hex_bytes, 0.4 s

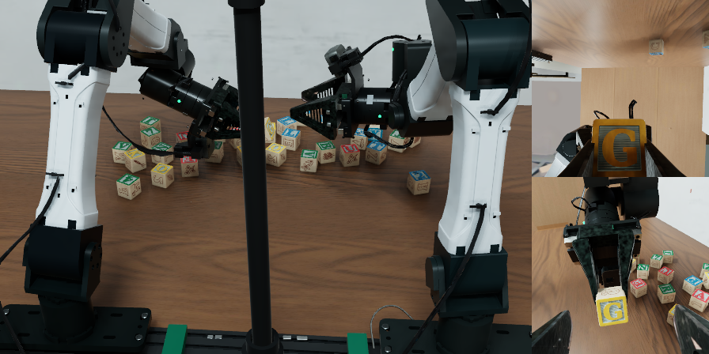R 61 498 969, -94 14 31, 31 2 95, 67. L -18 546 979, 91 38 -19, 21 0 98, 30. Camera 695, 0 55 84, 100 0 0

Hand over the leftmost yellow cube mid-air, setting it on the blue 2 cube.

7FE80684E8888027F74A879E7EC854805793800CC2
